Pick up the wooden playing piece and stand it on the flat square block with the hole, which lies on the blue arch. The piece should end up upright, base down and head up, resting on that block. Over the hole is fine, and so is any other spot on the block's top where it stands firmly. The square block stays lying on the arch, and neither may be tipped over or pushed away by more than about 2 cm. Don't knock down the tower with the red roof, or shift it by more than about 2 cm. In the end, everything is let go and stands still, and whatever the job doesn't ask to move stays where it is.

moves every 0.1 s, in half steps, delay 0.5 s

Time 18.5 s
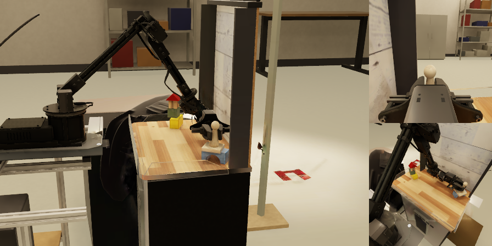C517 R520574470511501401599502511024

R496486528
R495490530
R492490527
R493490525
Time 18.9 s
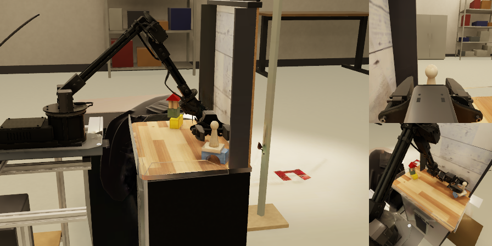C517 R520574470511500401599503511055

R493488522
R494490520
R494490520
R495490518
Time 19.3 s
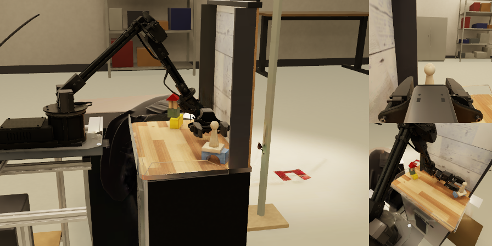C517 R518574474512499401599503512055

R495490518
R497492514
R498494510
R500494506
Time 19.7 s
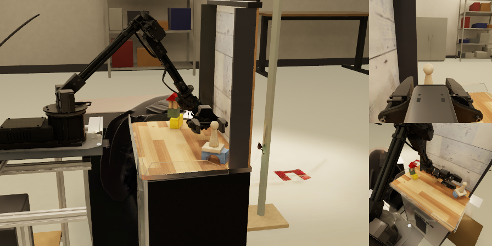C517 R517572478512499401599502512055

R498494504
R498496504
R500494503
R500496503
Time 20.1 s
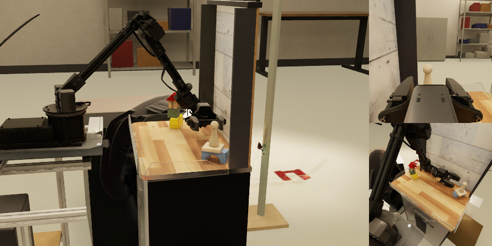C517 R517572480512499401599502512055

hold
hold
hold
hold
hold
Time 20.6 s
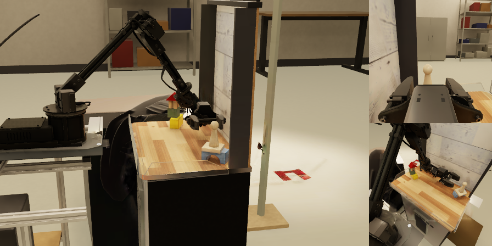C517 R517571481512499401599502512055

hold
hold
hold
hold
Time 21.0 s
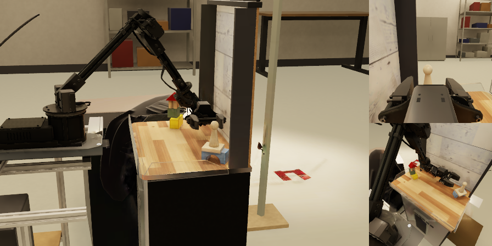C517 R517571481512499401599502512055

hold
hold
hold
hold
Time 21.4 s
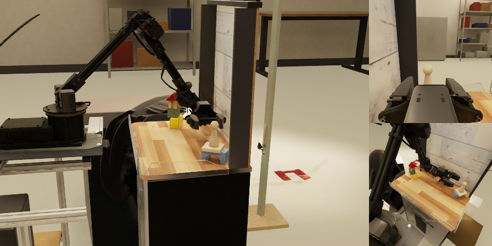C517 R517571481512499401599502512055

done
